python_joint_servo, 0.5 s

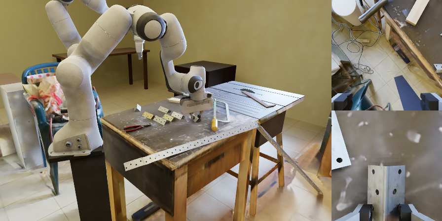R joints -11 44 21 -111 -32 149 -18, 594 -162 18, 1 -2 -100, 100 9 0, 29. L joints -2 -20 15 -147 7 128 68, 404 369 290, 0 0 -100, -28 -96 0, 77. Camera 42 -1251 521, 30 88 -36, 95 -32 0
right.servo_j([-0.185, 0.761, 0.371, -1.931, -0.554, 2.596, -0.308])
right.gripper.move(0.029)
left.servo_j([-0.043, -0.357, 0.261, -2.573, 0.114, 2.226, 1.193])
left.gripper.move(0.077)

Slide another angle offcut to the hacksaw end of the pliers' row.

right.servo_j([-0.122, 0.845, 0.399, -1.870, -0.589, 2.592, -0.366])
left.gripper.move(0.078)
